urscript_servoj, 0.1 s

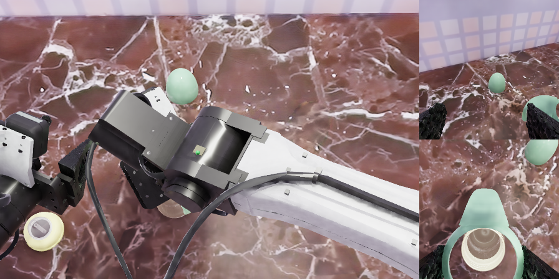R joints 62 109 98 -54 15 28, 250 75 166, 41 24 -88, 51 -86 0, 63. L joints -21 35 24 -4 4 0, 269 196 222, 88 -40 -25, -41 -91 1, 69. Camera 2 -2 761, 43 2 -90, 0 -100 -2
servoj([1.0848, 1.8965, 1.7115, -0.9454, 0.2557, 0.4837]) # right
rq_move(83) # right
servoj([-0.3582, 0.6091, 0.4213, -0.0616, 0.0643, 0.0013]) # left
rq_move(68) # left

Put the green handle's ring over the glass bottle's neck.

servoj([1.0924, 1.8793, 1.6231, -0.8478, 0.2788, 0.5008]) # right
rq_move(112) # right
servoj([-0.4250, 0.6482, 0.5511, -0.4410, -0.1853, -0.3076]) # left
rq_move(15) # left
